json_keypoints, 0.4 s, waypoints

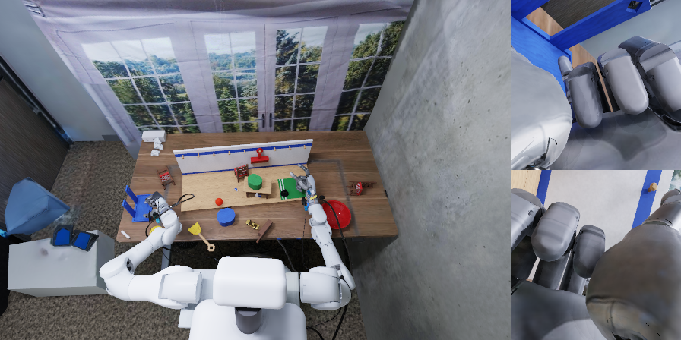R 657 -214 138, 55 83 6, -76 46 47, 95, tips -69 -105 242, -69 -218 241, -21 -128 155, -1 -126 152, 16 -134 143. L 465 575 58, -13 97 -22, 99 15 8, 59, tips -79 140 218, -79 210 217, -33 154 119, -11 157 116, 4 170 108. Camera -157 -15 1381, 55 0 -83, 1 -100 0
{"right": {"points": [591.1, -314.7, 130.4, 700.2, -241.0, 110.9, 613.4, -188.0, 164.5], "thumb": [-68.9, -104.8, 242.3], "index": [-69.4, -217.8, 241.4], "middle": [-20.8, -128.2, 154.7], "ring": [-0.7, -126.2, 151.8], "little": [15.8, -133.6, 143.1]}, "left": {"points": [480.6, 458.7, 84.5, 504.2, 580.5, 61.0, 426.6, 568.9, 54.8], "thumb": [-78.7, 139.5, 217.7], "index": [-79.0, 209.7, 216.7], "middle": [-33.3, 154.1, 119.1], "ring": [-11.1, 157.0, 116.4], "little": [4.3, 169.8, 107.6]}}

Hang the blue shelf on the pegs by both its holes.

{"left": {"points": [460.3, 495.5, 46.7, 487.7, 618.6, 51.7, 410.3, 611.3, 48.0], "thumb": [-79.0, 138.9, 217.7], "index": [-79.4, 210.4, 216.6]}}
